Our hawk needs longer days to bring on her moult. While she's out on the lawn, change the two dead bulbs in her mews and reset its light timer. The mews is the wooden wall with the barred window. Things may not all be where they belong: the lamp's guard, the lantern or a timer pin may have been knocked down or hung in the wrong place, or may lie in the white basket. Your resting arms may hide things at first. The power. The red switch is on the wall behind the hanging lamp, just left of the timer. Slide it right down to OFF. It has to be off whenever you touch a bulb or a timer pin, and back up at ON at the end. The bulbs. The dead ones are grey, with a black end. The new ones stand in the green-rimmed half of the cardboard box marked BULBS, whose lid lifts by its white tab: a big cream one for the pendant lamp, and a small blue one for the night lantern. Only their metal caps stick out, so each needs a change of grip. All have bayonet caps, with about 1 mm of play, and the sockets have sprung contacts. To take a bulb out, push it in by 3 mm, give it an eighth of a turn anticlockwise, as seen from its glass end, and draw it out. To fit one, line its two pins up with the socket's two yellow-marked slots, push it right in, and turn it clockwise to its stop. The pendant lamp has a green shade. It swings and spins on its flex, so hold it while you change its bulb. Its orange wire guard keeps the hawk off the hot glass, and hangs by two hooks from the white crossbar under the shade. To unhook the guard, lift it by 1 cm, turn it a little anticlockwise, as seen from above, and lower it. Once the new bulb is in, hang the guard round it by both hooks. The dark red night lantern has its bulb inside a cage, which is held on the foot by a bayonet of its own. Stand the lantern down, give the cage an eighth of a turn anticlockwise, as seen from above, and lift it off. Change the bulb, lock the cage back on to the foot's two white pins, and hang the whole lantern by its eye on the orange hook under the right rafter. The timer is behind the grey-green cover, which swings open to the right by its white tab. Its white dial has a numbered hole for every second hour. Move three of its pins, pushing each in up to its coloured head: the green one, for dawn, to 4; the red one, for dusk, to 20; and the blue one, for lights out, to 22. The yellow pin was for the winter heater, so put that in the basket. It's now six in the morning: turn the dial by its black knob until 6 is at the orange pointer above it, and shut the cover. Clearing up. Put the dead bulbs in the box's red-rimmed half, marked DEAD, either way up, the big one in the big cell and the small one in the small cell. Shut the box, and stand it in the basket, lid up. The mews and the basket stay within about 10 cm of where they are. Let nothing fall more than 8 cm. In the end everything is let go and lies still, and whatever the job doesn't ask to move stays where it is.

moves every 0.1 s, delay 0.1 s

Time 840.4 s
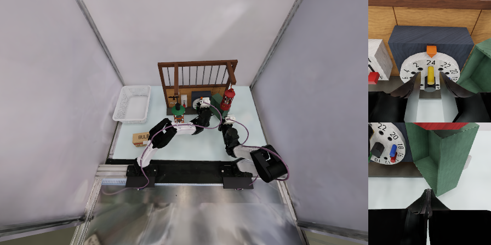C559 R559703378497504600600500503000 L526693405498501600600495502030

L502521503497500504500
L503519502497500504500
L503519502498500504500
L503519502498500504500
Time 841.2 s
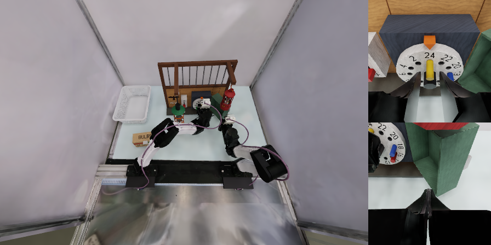C559 R559703378497504600600500503000 L526699406499503600600499501030

L500495500
L500495500
L500495500
L500495500
L500495500
L500495500
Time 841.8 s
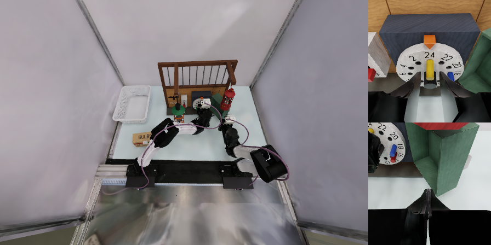C559 R559703378497504600600500503000 L526699406499503600600500501030

L500495500
L500496500
L500496500
L500497500
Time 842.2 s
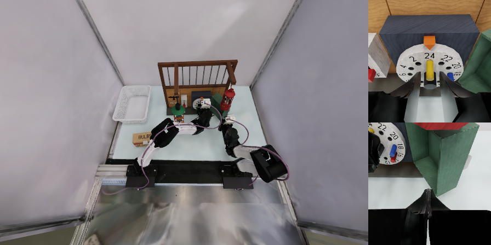C559 R559703378497504600600501503000 L526699406499503600600500501030

L500497500
L500498500
L500498500
L500498500
L500498500
L500498500
L500498500
L500498500
L500498500
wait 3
L500499500500500500470
L499499500500500500470
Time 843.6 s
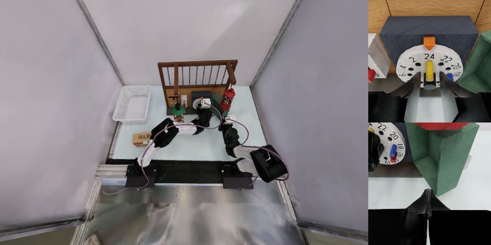C559 R559703378497504600600501503000 L526698407499503600600499501025

L500499500500500500480
L499499500500500500491
L499499500500500500491
L499499500500500500491
L500499495
L500499490
L500499487
L500499487
L498500486
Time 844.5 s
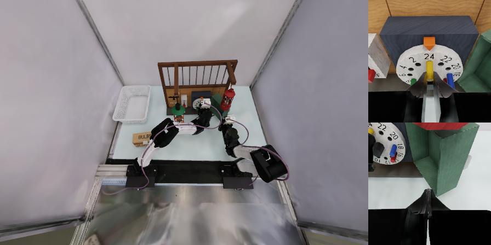C559 R559703378497504600600501503000 L526698406499503600600499501010

L499500484
L499500482
L500500481
L500500482
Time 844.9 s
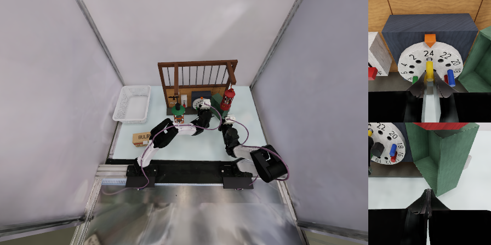C559 R559703378497504600600501503000 L526698404499503600600500501010

L499500485
L499500488
L499503491
L499506491
